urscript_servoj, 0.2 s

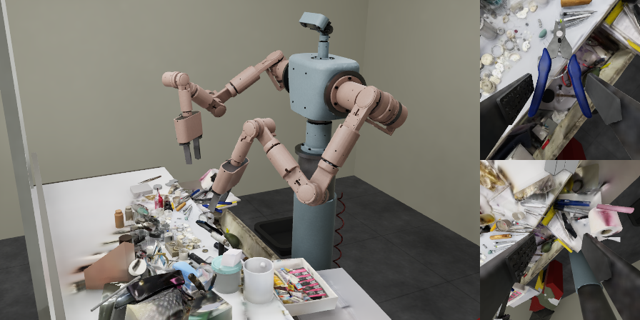R joints -33 89 69 -73 29 129 74, 469 -193 213, -8 6 -99, -71 -70 1, 62. L joints -120 -91 144 -111 -21 103 -18, 469 129 151, 28 -30 -91, -72 -69 0, 69. Camera 943 1678 908, -32 -88 -34, -94 34 0
servoj([-0.5775, 1.5568, 1.2094, -1.2810, 0.5043, 2.2464, 1.2938]) # right
rq_move(63) # right
servoj([-2.0994, -1.5796, 2.5057, -1.9311, -0.3651, 1.8046, -0.3182]) # left
rq_move(39) # left

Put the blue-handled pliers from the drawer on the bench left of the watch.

servoj([-0.5781, 1.5568, 1.2095, -1.2822, 0.5043, 2.2470, 1.2938]) # right
rq_move(68) # right
servoj([-2.0910, -1.4593, 2.3993, -1.9639, -0.4480, 1.7696, -0.2222]) # left
rq_move(168) # left
